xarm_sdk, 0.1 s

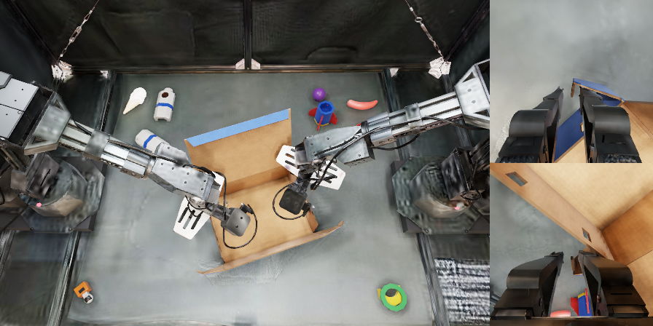R 44 -154 63, 19 -9 -98, 48 88 1, 17. L -52 124 61, 10 19 -98, 91 -42 1, 16. Camera -295 -15 828, 43 2 -90, 1 -100 -2
right.set_servo_cartesian([44.2, -153.7, 62.5, 179.2, 12.3, 151.0])
right.set_gripper_position(234)
left.set_servo_cartesian([-52.3, 124.0, 60.9, 179.6, -12.5, 65.4])
left.set_gripper_position(227)

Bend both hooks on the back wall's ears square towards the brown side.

right.set_servo_cartesian([44.0, -153.4, 64.8, 179.1, 12.3, 151.0])
right.set_gripper_position(248)
left.set_servo_cartesian([-51.3, 123.1, 63.0, 179.5, -12.1, 65.8])
left.set_gripper_position(240)
